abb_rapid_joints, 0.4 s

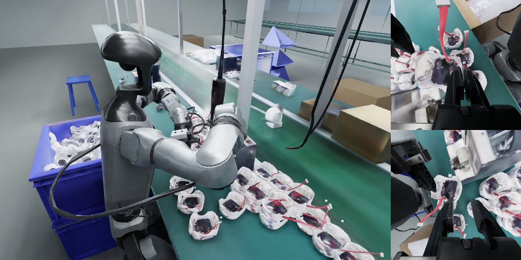R joints -87 -82 54 -27 89 69 30, 217 -93 168, 3 49 -87, 92 -36 -17, 31. L joints -83 62 -72 -48 -56 41 -22, 147 -33 124, -12 -69 -71, -91 36 -20, 4. Camera -50 -572 583, 34 80 -50, 92 -39 0
T_ROB_R: MoveAbsJ [-86.7,-81.7,54.1,-27.0,89.0,69.5,29.8], vmax, fine, tool0;
T_ROB_R: g_MoveTo 31.4;
T_ROB_L: MoveAbsJ [-83.4,61.9,-71.8,-48.3,-56.4,40.8,-22.1], vmax, fine, tool0;
T_ROB_L: g_MoveTo 4.4;

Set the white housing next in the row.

T_ROB_R: g_MoveTo 32.1;
T_ROB_L: MoveAbsJ [-82.9,62.0,-72.0,-48.3,-56.6,40.4,-22.1], vmax, fine, tool0;
T_ROB_L: g_MoveTo 0.0;
